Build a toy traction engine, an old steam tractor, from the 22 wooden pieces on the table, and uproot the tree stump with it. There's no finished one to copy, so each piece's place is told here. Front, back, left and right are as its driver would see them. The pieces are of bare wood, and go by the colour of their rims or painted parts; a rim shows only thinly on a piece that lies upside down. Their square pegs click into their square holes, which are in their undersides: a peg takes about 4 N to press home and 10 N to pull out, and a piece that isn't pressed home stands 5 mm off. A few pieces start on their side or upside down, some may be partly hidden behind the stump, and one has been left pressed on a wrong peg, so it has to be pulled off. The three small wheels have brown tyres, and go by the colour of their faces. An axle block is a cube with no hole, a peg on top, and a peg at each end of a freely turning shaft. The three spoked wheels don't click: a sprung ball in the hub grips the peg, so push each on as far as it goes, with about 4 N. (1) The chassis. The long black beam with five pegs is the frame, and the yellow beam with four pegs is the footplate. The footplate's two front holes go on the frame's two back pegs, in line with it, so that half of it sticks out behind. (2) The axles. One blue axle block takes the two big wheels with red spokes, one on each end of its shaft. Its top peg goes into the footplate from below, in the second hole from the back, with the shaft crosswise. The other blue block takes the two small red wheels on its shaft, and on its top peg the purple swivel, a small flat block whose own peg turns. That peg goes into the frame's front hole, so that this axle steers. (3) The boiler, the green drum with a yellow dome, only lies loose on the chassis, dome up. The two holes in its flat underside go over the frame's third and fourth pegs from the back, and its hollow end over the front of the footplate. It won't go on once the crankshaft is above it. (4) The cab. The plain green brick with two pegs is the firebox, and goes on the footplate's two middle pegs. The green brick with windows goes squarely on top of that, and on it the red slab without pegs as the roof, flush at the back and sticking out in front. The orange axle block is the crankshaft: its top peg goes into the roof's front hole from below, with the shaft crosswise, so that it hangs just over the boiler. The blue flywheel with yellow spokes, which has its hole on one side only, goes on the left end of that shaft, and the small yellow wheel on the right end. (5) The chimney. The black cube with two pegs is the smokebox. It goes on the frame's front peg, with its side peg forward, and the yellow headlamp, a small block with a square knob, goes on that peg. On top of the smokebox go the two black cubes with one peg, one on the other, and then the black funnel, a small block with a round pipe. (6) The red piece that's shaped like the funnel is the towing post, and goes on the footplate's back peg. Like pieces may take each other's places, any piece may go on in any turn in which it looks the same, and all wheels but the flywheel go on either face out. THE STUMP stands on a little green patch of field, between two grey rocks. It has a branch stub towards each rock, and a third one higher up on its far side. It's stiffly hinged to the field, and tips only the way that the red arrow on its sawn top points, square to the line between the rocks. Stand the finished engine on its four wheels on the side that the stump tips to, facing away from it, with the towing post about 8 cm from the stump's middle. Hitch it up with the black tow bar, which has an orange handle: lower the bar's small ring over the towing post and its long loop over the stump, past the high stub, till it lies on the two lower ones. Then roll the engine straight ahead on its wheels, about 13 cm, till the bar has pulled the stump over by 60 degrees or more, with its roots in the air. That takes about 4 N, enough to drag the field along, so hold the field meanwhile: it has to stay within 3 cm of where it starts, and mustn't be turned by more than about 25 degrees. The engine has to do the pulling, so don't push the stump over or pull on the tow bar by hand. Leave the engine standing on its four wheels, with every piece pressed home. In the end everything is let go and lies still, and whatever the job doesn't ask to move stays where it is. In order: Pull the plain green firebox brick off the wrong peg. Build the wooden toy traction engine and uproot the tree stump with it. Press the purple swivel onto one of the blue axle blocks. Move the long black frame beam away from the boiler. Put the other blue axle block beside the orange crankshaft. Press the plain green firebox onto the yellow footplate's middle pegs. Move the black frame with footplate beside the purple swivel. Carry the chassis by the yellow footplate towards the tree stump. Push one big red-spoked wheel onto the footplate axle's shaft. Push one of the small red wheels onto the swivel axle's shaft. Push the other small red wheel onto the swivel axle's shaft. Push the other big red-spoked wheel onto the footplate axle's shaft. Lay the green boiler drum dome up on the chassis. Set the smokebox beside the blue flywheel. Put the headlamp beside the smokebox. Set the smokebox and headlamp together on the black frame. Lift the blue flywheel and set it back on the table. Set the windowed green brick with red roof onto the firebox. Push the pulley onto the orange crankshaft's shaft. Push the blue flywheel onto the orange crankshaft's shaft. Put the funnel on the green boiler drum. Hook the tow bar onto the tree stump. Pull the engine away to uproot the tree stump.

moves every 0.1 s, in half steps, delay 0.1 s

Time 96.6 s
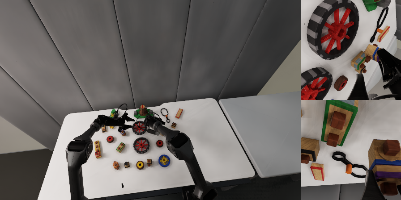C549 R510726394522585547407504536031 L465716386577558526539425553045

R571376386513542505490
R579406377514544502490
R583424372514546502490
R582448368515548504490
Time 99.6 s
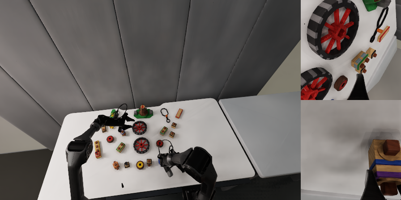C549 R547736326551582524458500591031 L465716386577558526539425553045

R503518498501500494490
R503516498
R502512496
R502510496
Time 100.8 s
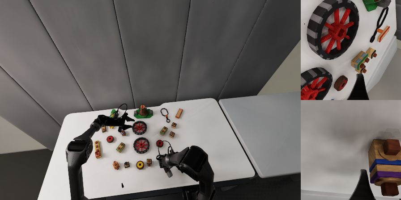C549 R547739327553581525458500591045 L465716386577558526539425553045

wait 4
R491484494 L457514506499502513500
R480468490 L415526512501502526500
R476460487 L364542516502506555500
R474454491 L326556521504508581500
R480466497 L316562521505512600500
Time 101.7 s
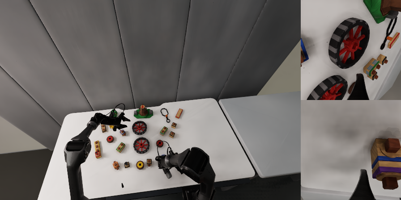C549 R545736324554581524458501591045 L453720388566570526554431549045

R487478499 L315564519504516613500
R494486502 L314560522502516609500
R493488505 L309558525503514604500
R493488505 L336548521501508578500
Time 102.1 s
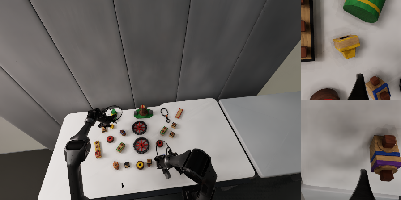C549 R544734324554581524458501591045 L423729392518595524588473540045

R493488505 L362538517501506553500
R495490503 L414520514504502529500
R498494501 L452504512505500514500
L475496510505500507500
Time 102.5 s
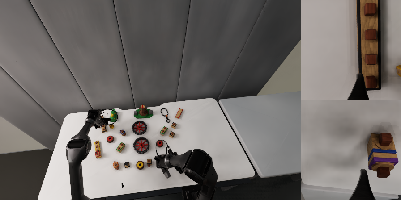C549 R544732324553581524458500591045 L405736393492597522593499537045

L490496510505500504500
L489498508505500504500
L490498507
L492498506
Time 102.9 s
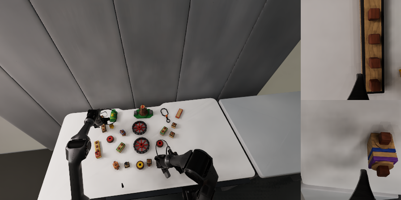C549 R544732324553581524458500591045 L404735394491597523593500536045

L494500502
L494500499
hold
hold
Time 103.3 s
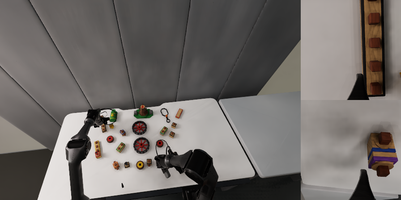C549 R543732324553581524458500591045 L403735395490596525593500536045

hold
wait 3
L498516504
L494530509
L494546512
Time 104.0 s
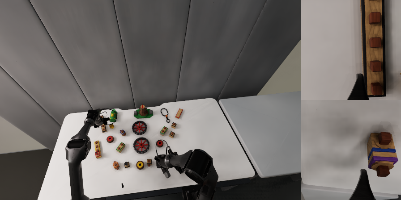C549 R543732324553581524458500591045 L403736395490596525593500536045

L493558515
L494550516
L497538517
L498518514
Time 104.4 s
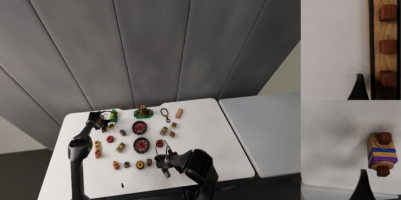C549 R543732324553581524458500591045 L402745396491597523593500536045

L498506511
L499500508
L500498507
L500498507
L500498507
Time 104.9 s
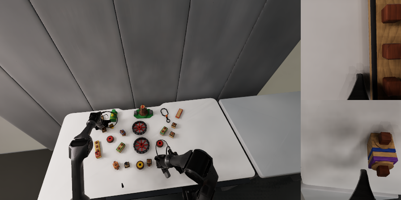C549 R543732324553581524458500591045 L402747397491597524593500536045

L501500504500498500460
L500502503500498500460
L500502500500500500469
L500502497497500500469
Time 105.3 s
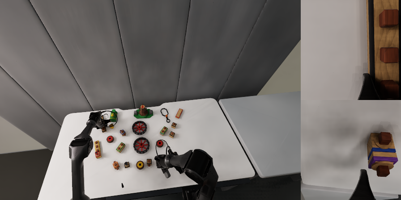C549 R543732324553581524458500591045 L402746398490596525593500537031

L500502497497500500469
hold
L499500496
L501502494
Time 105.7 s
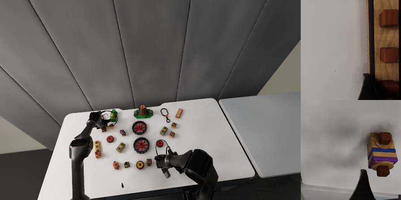C549 R543732324553581524458500591045 L402746398490596525593500537031

L500502497
hold
L500484497
L503468498
L502462496
L499456498
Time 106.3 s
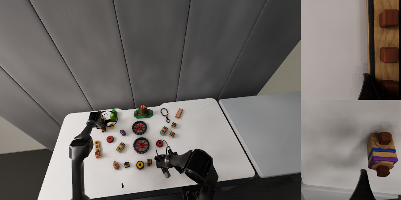C549 R543732324553581524458500591045 L402746397490597523593501537031

L488420487
L480388475507500500490
L455374441507498500490
L438380414507496500490
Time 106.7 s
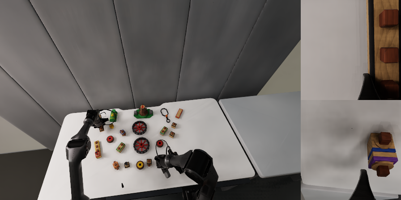C549 R543732324553581524458500591045 L399735393490597522593501537031

L421422386507496500490
L415458377507494500490
L417512380507494500490
L420550388507496503490
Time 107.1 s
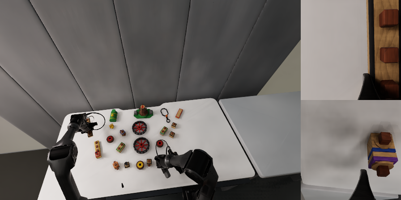C549 R543732324553581524458500591045 L386724373489597521591501541031

L442580419507498503490
L459594446506498501490
L478568479508500501490
L490546497507500500490
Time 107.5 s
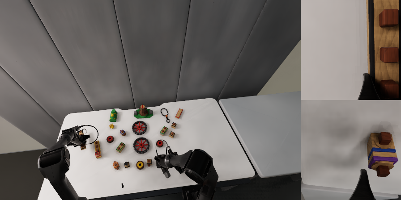C549 R543732324553581524458500591045 L376736358489597521590501543031

L498540504
L499544508
L499538506
L500528503
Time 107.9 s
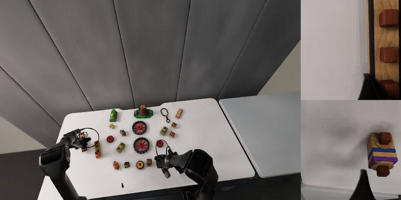C549 R543732324553581524458500591045 L376744358489597522591501542031

L501512502
L500506503
L501502502
L501502502
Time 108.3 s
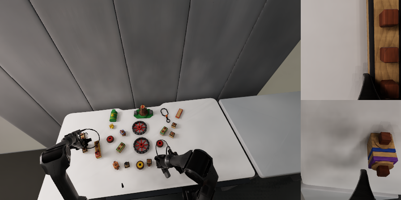C549 R543732324553581524458500591045 L376746358489597522591500542031

hold
hold
L501502502501500502514
L501500502501500502514
L501500502501500502512
